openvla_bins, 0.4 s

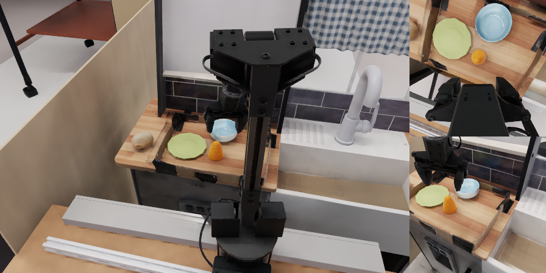R 42 -22 699, -14 69 71, 98 1 19, 56. Camera 544, 0 -77 -64

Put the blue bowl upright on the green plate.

121 118 153 123 133 114 126
